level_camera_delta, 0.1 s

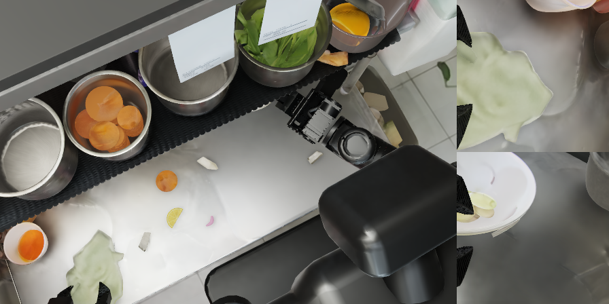R 109 1224 457, -35 75 56, 74 59 -32, 37. L -337 1258 -25, -6 76 65, 100 1 8, 59. Camera 1273, 0 97 24, 100 0 0

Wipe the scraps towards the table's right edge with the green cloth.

R503493494500500500502 L503505495499499499492
